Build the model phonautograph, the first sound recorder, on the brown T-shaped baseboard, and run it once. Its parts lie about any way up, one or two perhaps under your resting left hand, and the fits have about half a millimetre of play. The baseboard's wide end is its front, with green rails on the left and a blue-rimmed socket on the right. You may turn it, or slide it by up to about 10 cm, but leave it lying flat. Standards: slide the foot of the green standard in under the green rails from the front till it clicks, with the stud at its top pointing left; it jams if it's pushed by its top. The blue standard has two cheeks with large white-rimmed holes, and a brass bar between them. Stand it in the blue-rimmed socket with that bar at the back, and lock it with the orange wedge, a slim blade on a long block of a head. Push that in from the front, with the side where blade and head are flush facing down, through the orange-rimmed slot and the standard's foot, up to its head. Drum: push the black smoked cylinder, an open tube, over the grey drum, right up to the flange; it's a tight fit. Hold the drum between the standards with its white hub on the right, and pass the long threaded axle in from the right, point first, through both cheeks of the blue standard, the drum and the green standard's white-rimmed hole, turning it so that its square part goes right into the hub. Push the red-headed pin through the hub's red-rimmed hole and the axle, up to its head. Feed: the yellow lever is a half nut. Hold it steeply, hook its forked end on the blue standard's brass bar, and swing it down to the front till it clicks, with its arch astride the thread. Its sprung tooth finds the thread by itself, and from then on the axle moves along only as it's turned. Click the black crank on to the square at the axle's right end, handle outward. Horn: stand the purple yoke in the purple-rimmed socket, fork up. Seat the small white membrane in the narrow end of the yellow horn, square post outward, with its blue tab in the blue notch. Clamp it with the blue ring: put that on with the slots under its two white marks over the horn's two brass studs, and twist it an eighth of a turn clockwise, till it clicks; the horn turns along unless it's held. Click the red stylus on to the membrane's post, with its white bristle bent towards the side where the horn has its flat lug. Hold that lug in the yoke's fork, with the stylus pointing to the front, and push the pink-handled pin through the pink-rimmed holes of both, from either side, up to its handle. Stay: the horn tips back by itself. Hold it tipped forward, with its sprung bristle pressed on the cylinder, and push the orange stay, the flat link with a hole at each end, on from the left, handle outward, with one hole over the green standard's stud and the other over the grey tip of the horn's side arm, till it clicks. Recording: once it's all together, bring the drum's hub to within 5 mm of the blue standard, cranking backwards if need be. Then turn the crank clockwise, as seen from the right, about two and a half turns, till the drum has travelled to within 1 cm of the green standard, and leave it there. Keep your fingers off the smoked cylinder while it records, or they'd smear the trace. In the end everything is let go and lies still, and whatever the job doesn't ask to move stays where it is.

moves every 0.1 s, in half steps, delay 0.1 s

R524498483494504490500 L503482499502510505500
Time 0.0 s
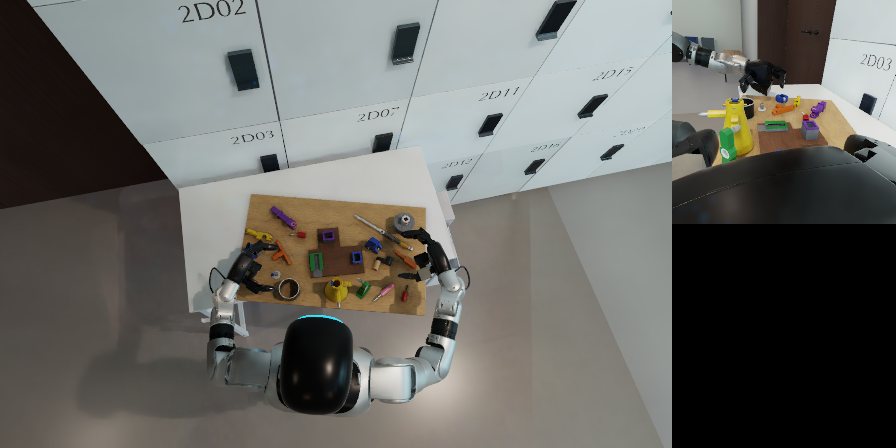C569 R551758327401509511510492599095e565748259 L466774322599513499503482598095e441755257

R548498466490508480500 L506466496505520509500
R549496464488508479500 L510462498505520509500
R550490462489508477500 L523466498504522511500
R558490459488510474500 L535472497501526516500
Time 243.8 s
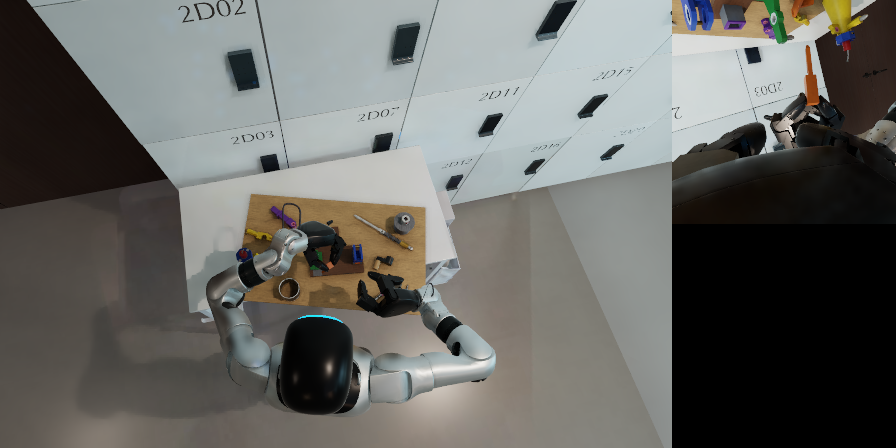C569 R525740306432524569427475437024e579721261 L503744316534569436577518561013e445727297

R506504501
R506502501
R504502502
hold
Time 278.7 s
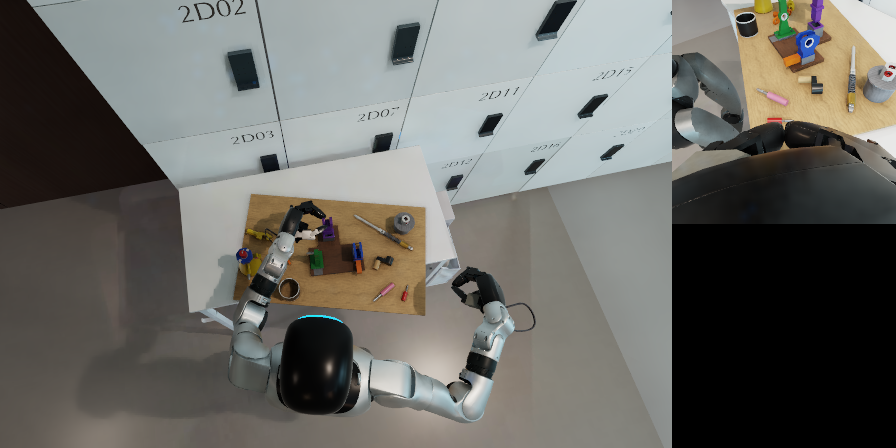C569 R583756305421558522531506595000e576733239 L500761351597519513487499599019e455749286

hold
L503506499502500501490
L504512497504500502490
L503512499
L500510500
L500508500
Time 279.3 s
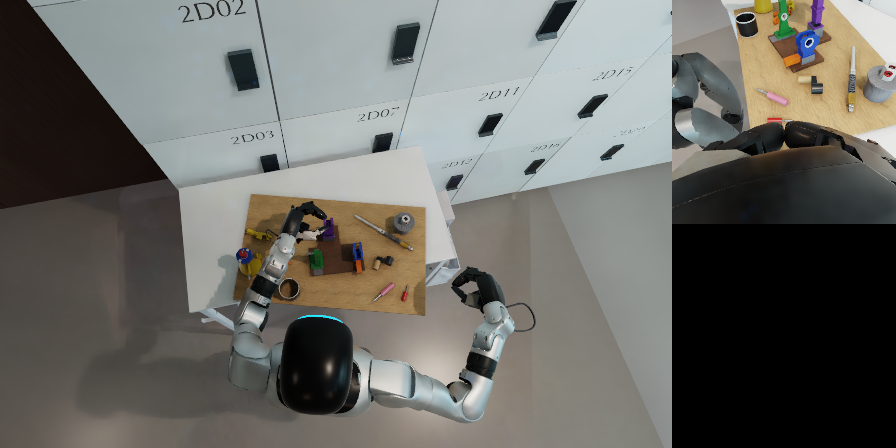C569 R583756305421558522531506595000e576733239 L500762351598517513487498599019e455750285

L498506499
L498506499
L498506499
L498504499
hold
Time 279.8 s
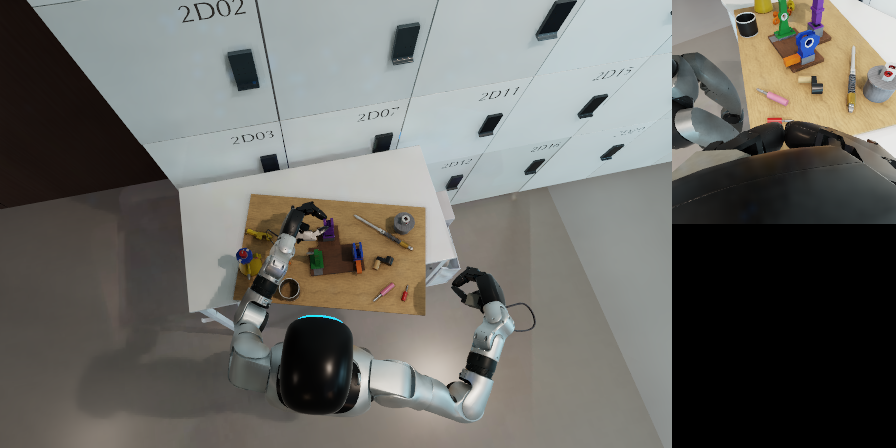C569 R583756305421558522531506595000e576733239 L500762351597518513487498599019e455750285

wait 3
L500502500
L500504500
L500508500
L499508502
L502508501
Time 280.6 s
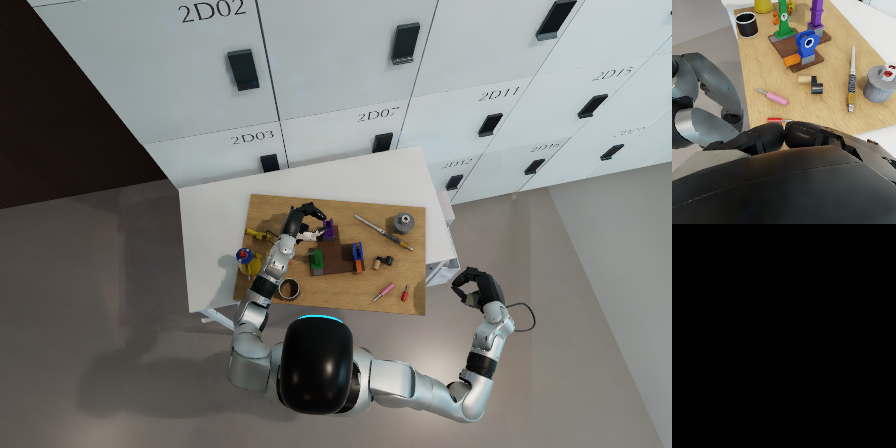C569 R583756305421558522531506595000e576733239 L500763351597519513487498599019e455750285

L502508501
L503506499
L502506501
L503512499
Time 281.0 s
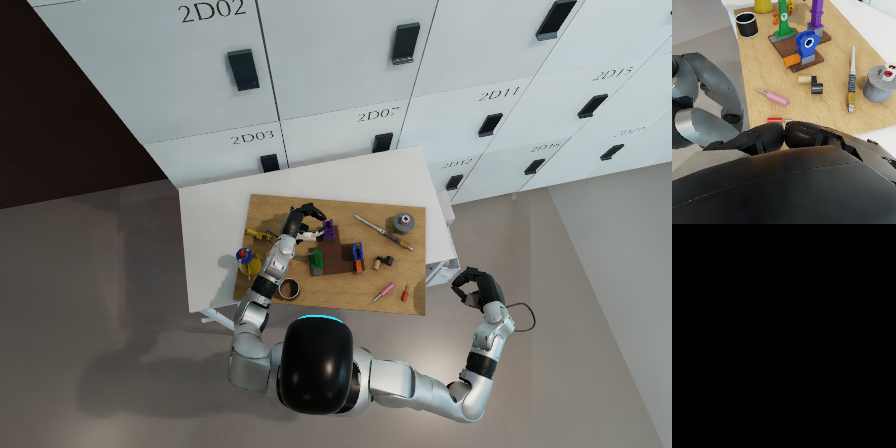C569 R583756305421558522531506595000e576733239 L500764351597519513487497599019e456750285

L502516501
L500514500
L500514500
L500514500
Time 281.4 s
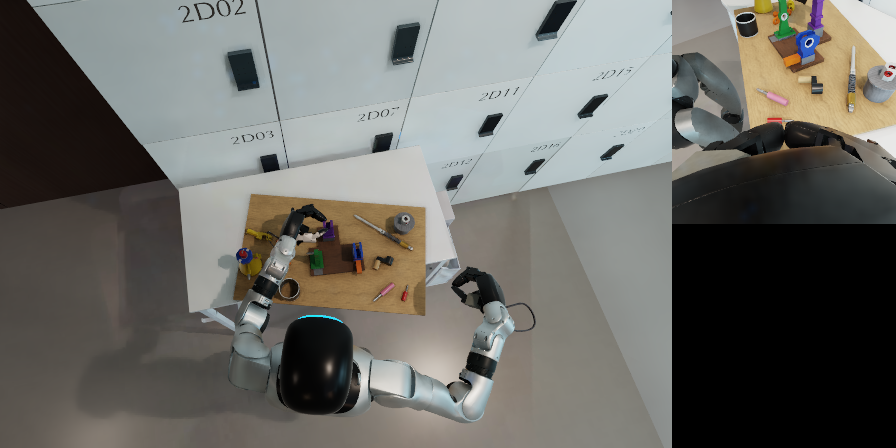C569 R583756305421558522531506595000e576733239 L500766351597519513487498599019e456750285

L502512501
L502514501
L500516500
L500512500
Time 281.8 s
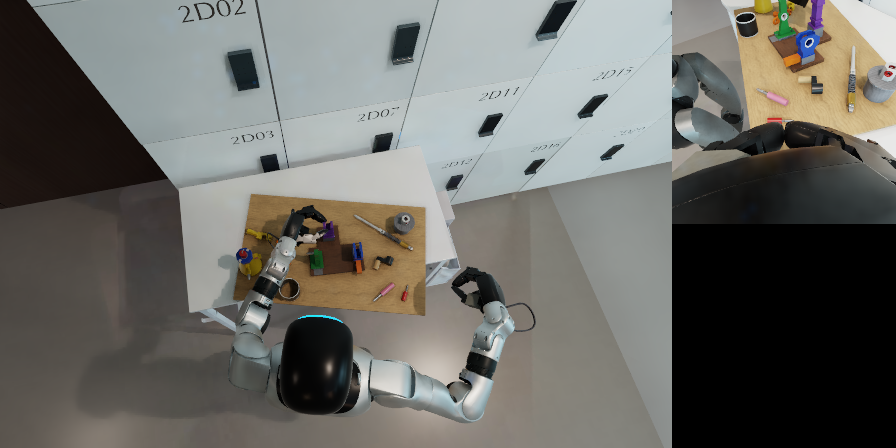C569 R583756305421558522531506595000e576733239 L500768351597519513487498599019e457751285

L500510500
L502508501
L502508501
L502508501
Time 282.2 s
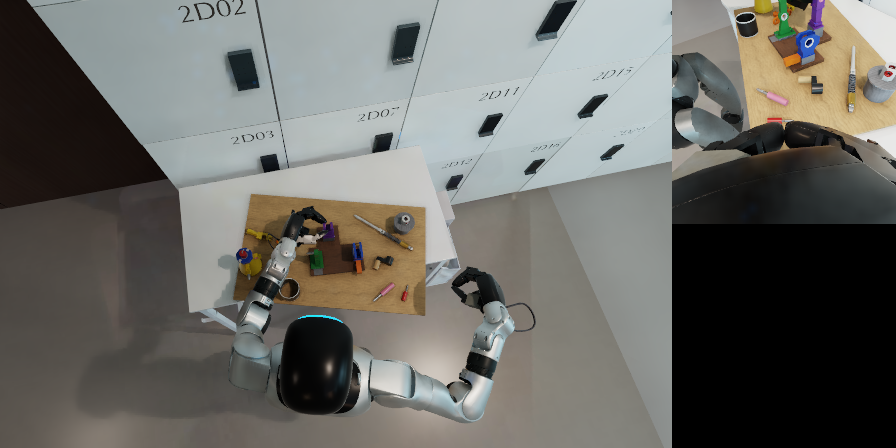C569 R583756305421558522531506595000e576733239 L500770351597519513487498599019e457751284

L502504501
L500500500
hold
hold
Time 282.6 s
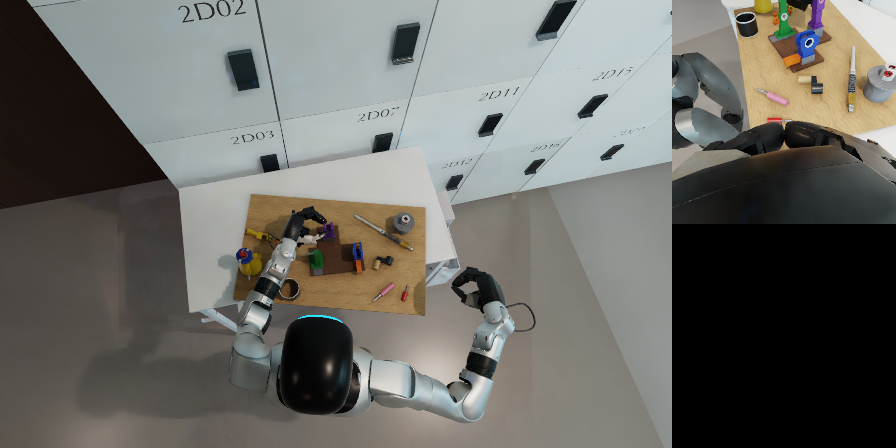C569 R583756305421558522531506595000e576733239 L500770351597518513487497599019e457751284

hold
hold
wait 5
L500500500500500500518
L500500500500500500518
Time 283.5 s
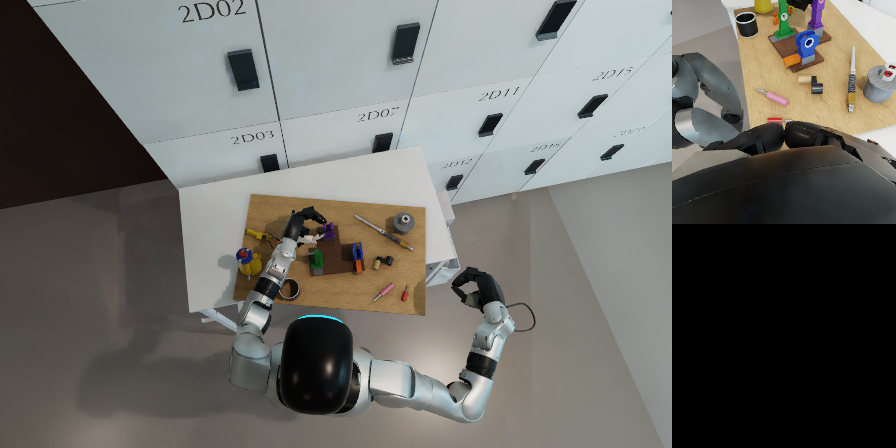C569 R583756305421558522531506595000e576733239 L500770351597519513487497599019e457751284

L500500500500500500515
L503500499501500498510
L503500499501500498508
L503500499501502498507
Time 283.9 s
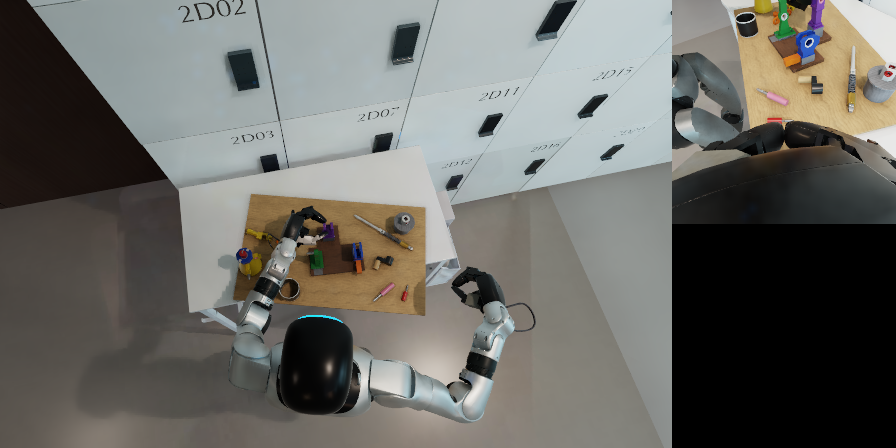C569 R583756305421558522531506595000e576733239 L500770351597519514487497599026e457751284

L502500501500502500506
L500502500500500500506
L500500500500500500506
L502498501500500500506
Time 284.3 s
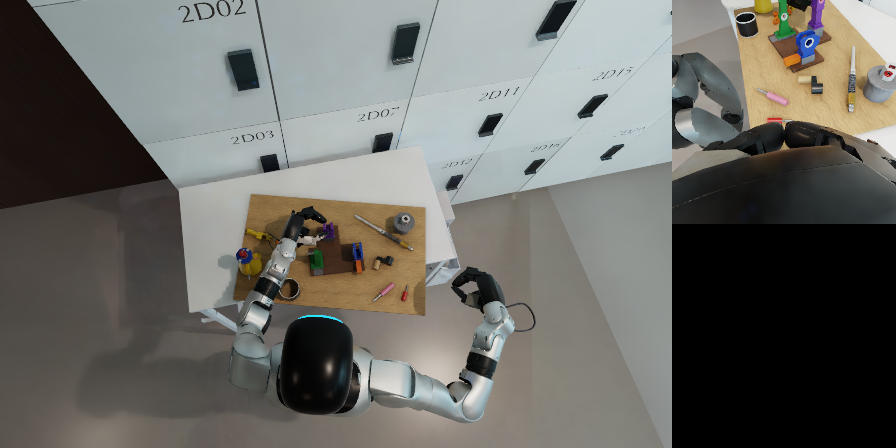C569 R583756305421558522531506595000e576733239 L500771351597518513487497599028e457751284

L502498501500500500505
L500498500500500500505
L500498500500500500505
L500498500500500500505
L500500500500500500505
L500500500500500500505
R498522521503494488500 L480496499500500500505
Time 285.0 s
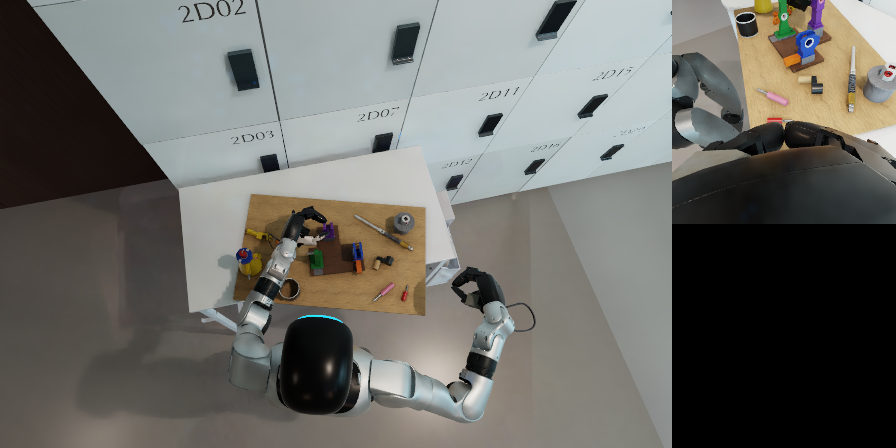C569 R583756305421558522531506595000e576734240 L500771351597518513487497599028e457751284

R497542543508488475500 L462492497500500500505
R498542541508488475500 L462494495500500500505
R488548539506482474514 L472480498501500494505
R478552545507478472506 L480466499504502491505
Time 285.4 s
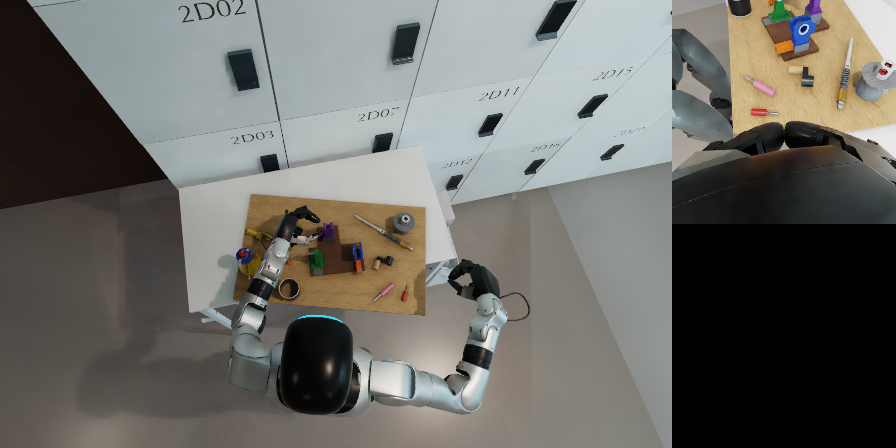C569 R583761311427565520525498597000e576736244 L495769351597520513488496599028e454751283

R481538535506482478506 L484472501504502493505
R475538532503478479525 L485460504505502489505
R467538540505474476525 L486444506507504486505
R457538546509468473540 L475426506510504485505
